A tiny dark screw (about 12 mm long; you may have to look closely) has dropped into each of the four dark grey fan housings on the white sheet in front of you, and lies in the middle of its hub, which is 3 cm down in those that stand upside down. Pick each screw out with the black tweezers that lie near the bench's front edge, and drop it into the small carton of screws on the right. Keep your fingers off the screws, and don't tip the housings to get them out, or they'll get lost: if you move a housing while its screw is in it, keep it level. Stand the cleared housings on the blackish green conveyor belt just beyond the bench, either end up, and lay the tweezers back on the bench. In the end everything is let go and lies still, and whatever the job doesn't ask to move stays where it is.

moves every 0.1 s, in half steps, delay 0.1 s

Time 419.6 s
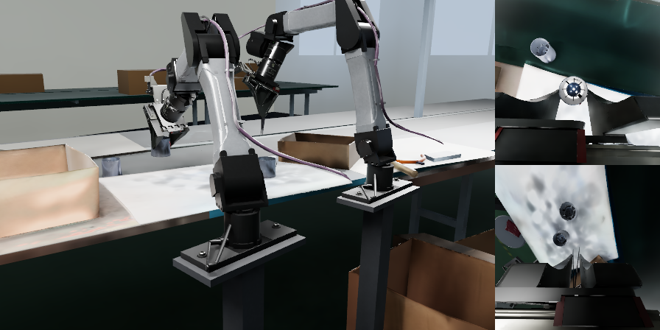C514 R509540565457589487480505598015 L437559560448564556573500568053

R462476482511500502500 L443492535
R463480484508500501500 L445502534500502502490
R455484478508500499500 L442506541
R453486476508498499500 L443506543
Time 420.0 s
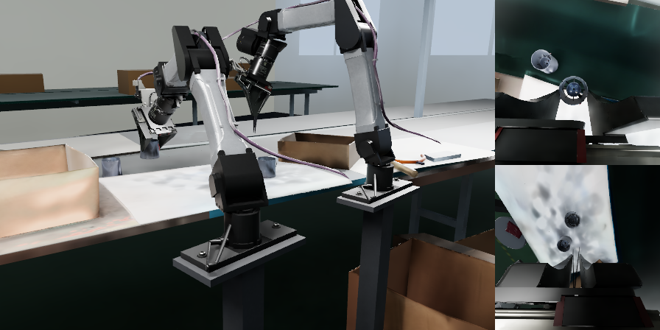C514 R503539561457590487477503597015 L428562566448565555572500569053

R453490476506498499500 L448520530500502502490
R456492481508500499500 L458520524
R461492487508502499500 L468510524
R470494489508502501500 L477510516
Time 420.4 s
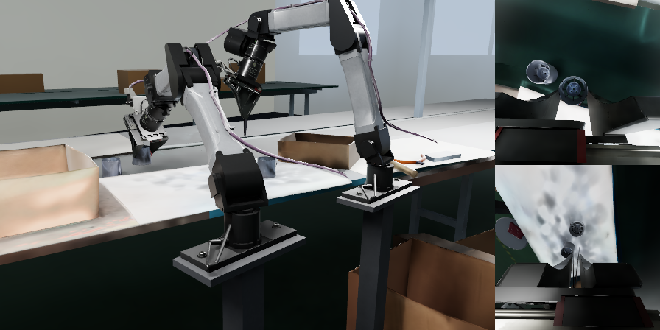C514 R496540556460590486475504597015 L421569570448566554572500569053

R475494494508502501500 L480506514
R479496496508502501500 L482504511505502505490
R485496497506500501500 L482496511505502505490
R489496498 L483496509505502505490
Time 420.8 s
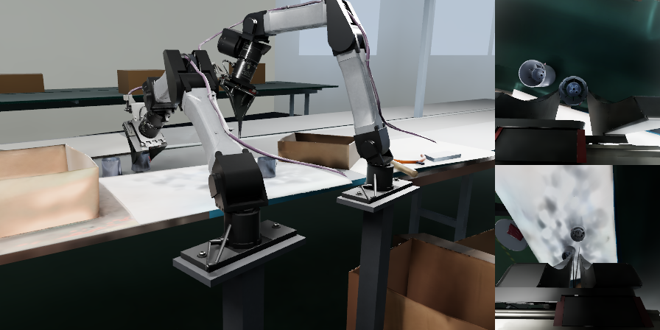C514 R493541554459590487475503597015 L421573571449567554572500569053

R492496499 L483500507
R493500497 L485506507
R495500497 L486510502
R497502496 L488514500
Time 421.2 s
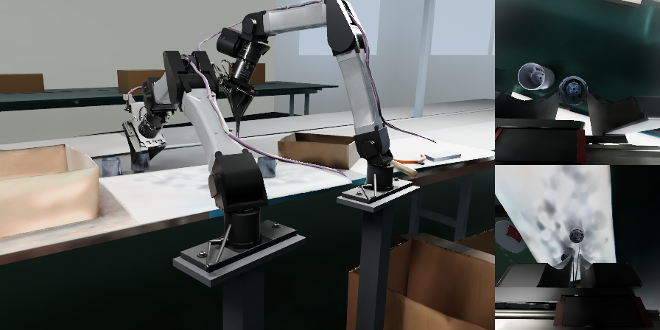C514 R492541555458590488475501597015 L420573572448565555572499569053

R499502496 L487516498
R499502496 L489512498
R499502496 L489514496
R499502496 L491514494
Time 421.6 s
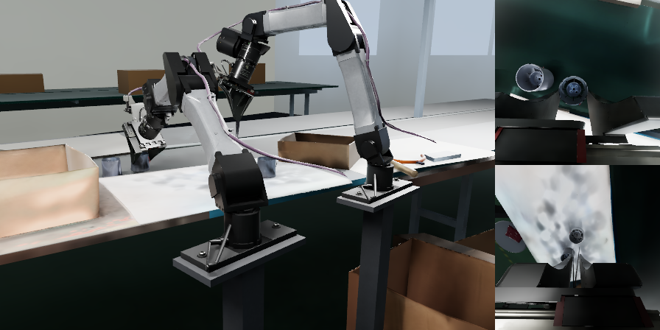C514 R491541555458590488475501597015 L420573573448564556572499569053

L491514494
L491514494
L491512494
L493512493
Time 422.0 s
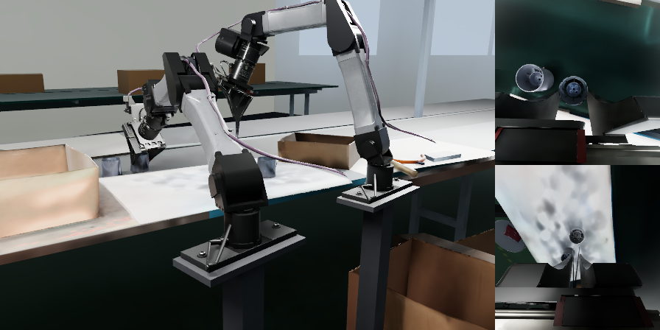C514 R491541554459591489475500597015 L419574572447564556572499569053

L495508497
hold
hold
L500496502
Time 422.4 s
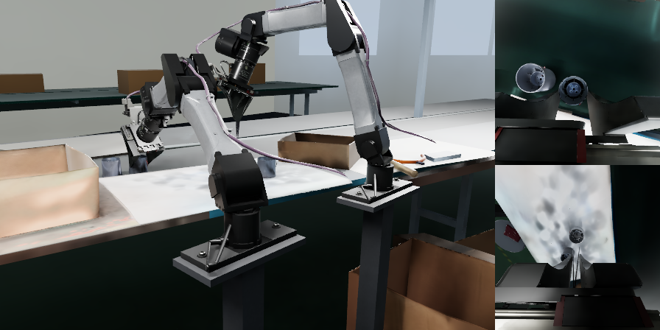C514 R491542554459591489475500597015 L418576572448565555573500569053

L500496502
L500496502
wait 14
R500498498 L500498500500500500520
R498498498 L500496502500500500520
R493502497 L500498502500500500514
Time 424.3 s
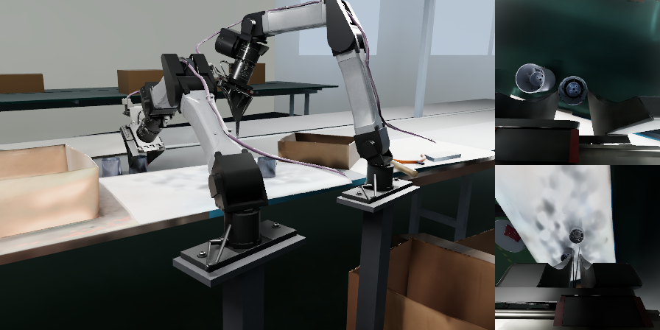C514 R491542554459591489475500597015 L418576572448565556573500568064

R487504496
R483520497 L502494500
R483534497 L502492500
R489550498 L509480492
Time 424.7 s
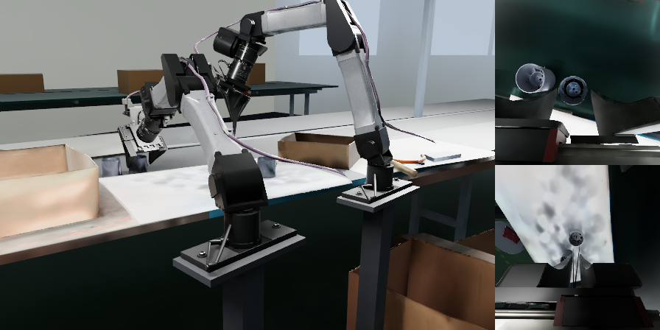C514 R489542554457590490474498597015 L418576572448565556573500568072

R498556498497502492500 L514466487
R500546500497502492500 L524442475
R502536502497502492500 L529408470
R500526502499502494500 L530378472509498503500
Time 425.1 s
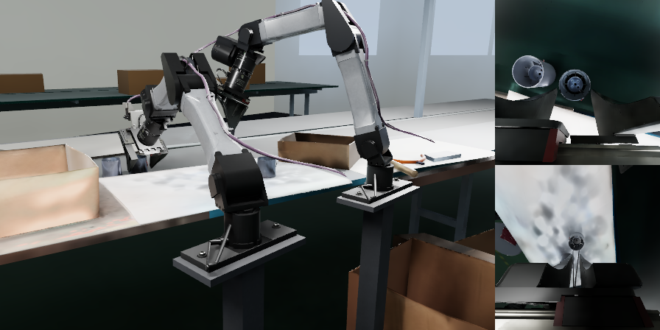C514 R488547553458590490474499597015 L420577568449568553573502568072

R500520502 L530368476511500504500
R502518502 L531392478509500503500
R502516502 L529422479
R503516504 L518454476502508502500
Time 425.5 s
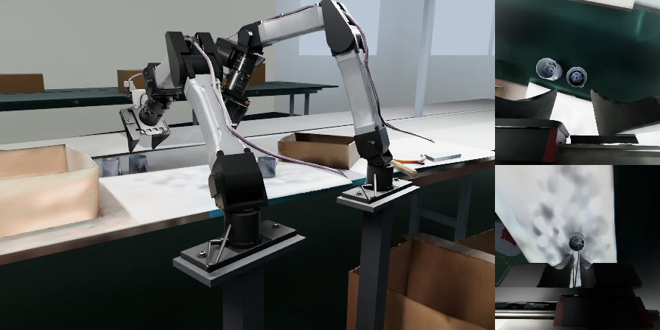C514 R488548553458590489474499597015 L423562565448565556573500568072

R501514504 L512468474500514500500
R500514502 L504470475502522502500
R500512502 L496462476505530503500
R500520500 L487458472505532505500
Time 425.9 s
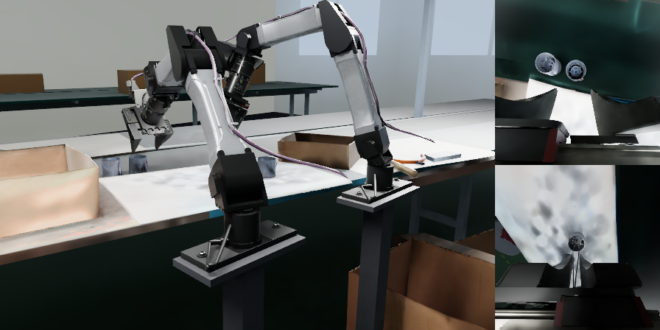C514 R488551553459591490475500597015 L425562562453567557577500563072

R500530500 L487456472505532505500
R502536498 L496460480505528505500
R502534498 L504462487505524503500
R502530498 L507464493505518503500
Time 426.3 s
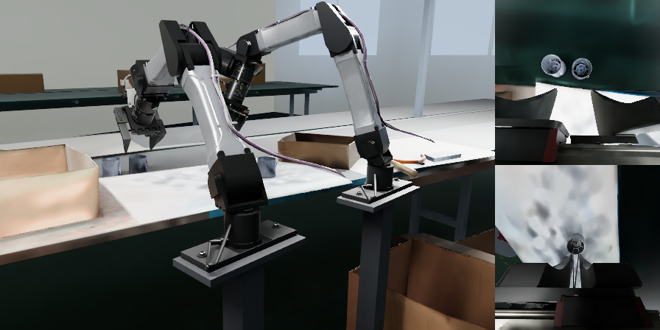C514 R488555553459591490475499597015 L422561558460567563584500554072

R502524500 L505462493505514503500
R502520500 L503462493505508505500
R502518500 L503462491505506505500
R502516500 L501462492505504505500
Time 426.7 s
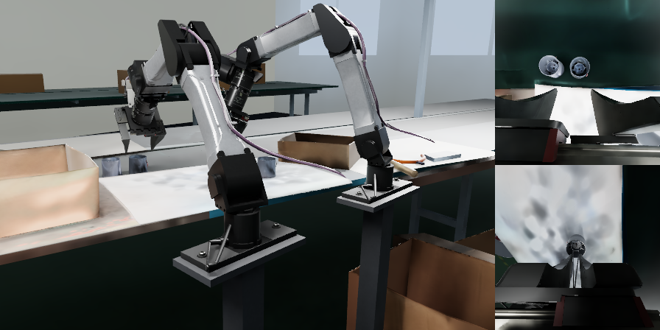C514 R488560553459591490475500597015 L422562558464567565587500549072

R502516500 L501460494505504503500
R500516500 L497464496505502503500
R500512500 L497478496
R502506500 L500496498
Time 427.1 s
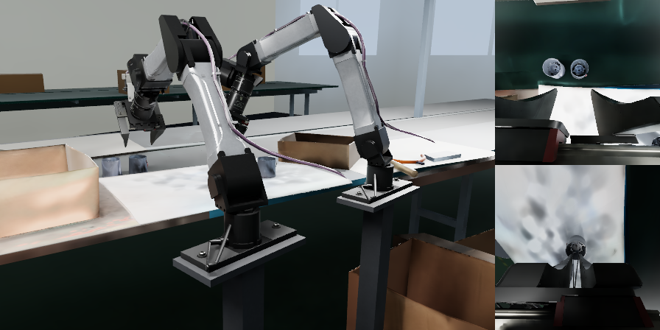C514 R488562553459591490475500597015 L422557557464565567588500548072

L502506498
L502508498
L502508498
L502506500
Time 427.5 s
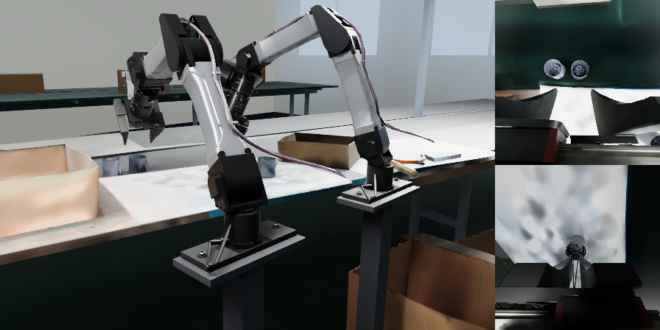C514 R488563553460591490475500597015 L422556557464564567588500547072

L502506500
L500506500
L500504500
L500504500
L500504500
L500504500
L500504500
L500504500
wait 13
R500500500500500500493
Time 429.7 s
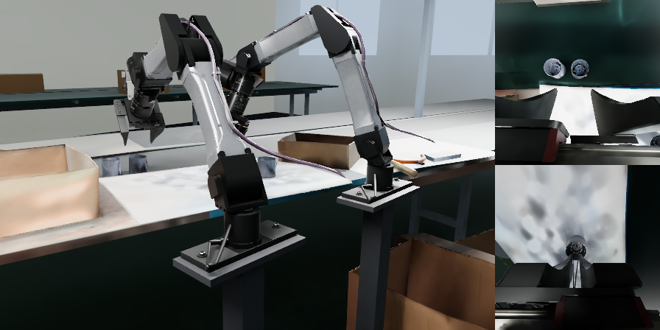C514 R488563553460591490475500597015 L422556557464565567588500547072

R500500500500500500493
hold
hold
hold
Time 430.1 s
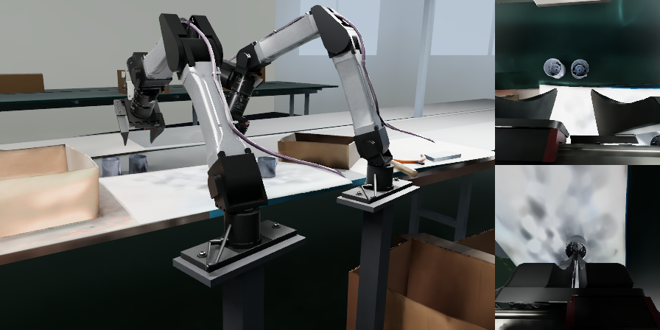C514 R488563553460591490475500597007 L422556557464565567588500547072

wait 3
R498498500
R498496500
R498484500503500506500
R496472503503500508500
R496450503506500513500
R496428503509500519500
R496408503512500522500
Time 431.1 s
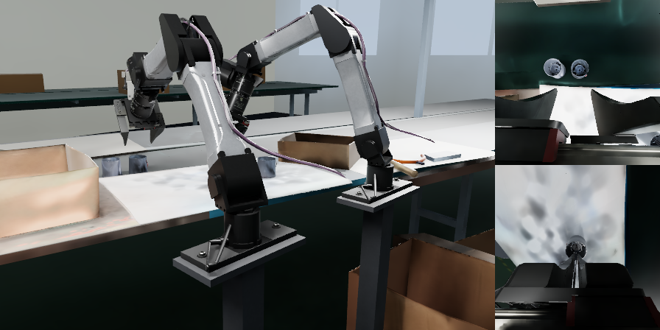C514 R488561553458590490475499597007 L422556557464565567588500547072

R498402500514500524500
R500414500512500522508
R502424500509500519500
R504448501506500513500
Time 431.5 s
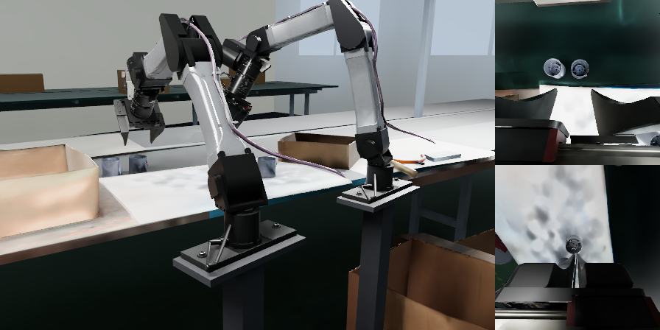C514 R488549554449586496476490596007 L422556557464565567588500547072

R507464503506500509500
R516476511503500506500
R523480516505500505500
R525482516505500505500
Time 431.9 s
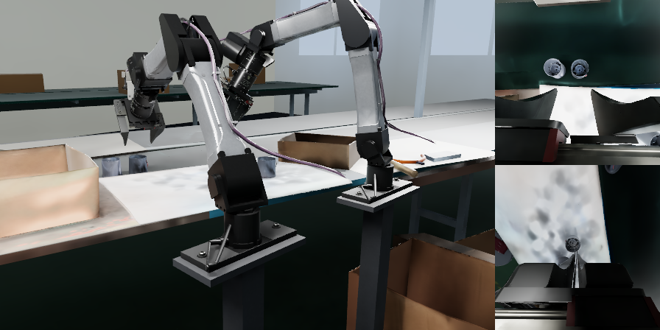C514 R488546554447585498476487596007 L422556557464565567588500547072

R523482514503498504500
R519480513503498506500
R519482513503498506500
R518482511503496506500
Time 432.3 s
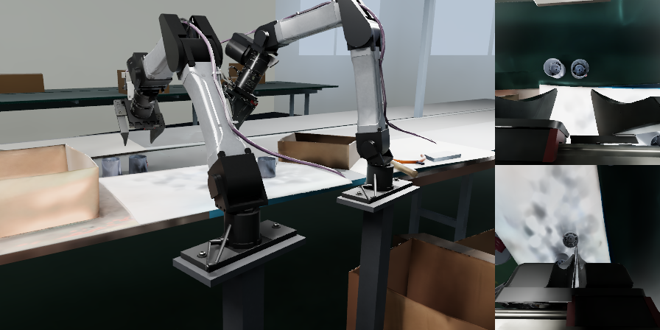C514 R492546556447585499477487596007 L422556557464565567588500547072

R516480509503496506500
R514482508503496506500
R513482504503498506500
R509482503
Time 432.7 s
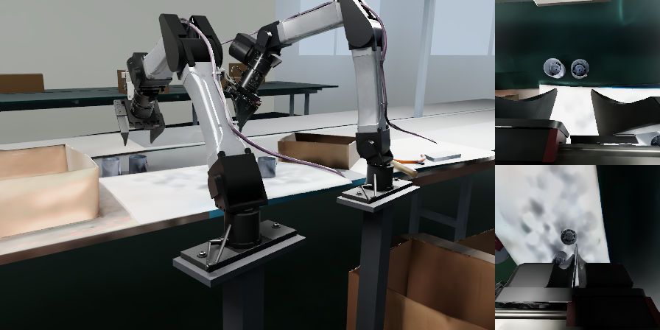C514 R494546558447585499476486596007 L422556557464565567588500547072

R506480501
R504480501
R502480502
R503480504
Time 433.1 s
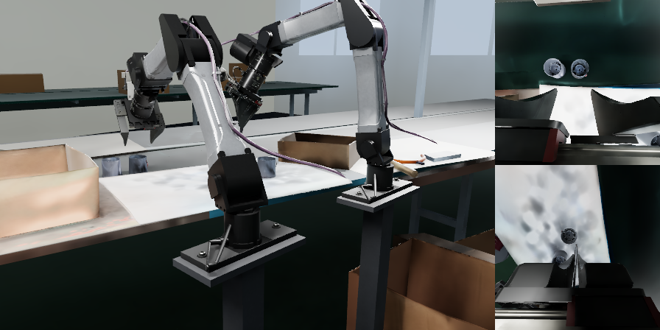C514 R494546558447585499476486596007 L422556557464565567588500547072

R502484502
R500490500
hold
hold
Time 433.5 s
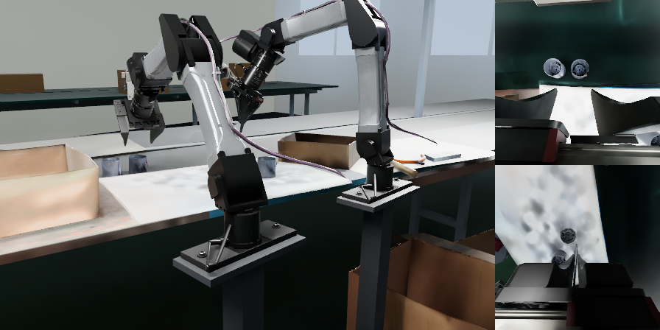C514 R495544558445583500476485596007 L422556557464565567588500547072

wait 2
R505500503496500499500 L506496501
R509500506493500497500 L510492500
R526498522491502497500 L536478500502496502500
R537492536492504499500 L558464496502492502500
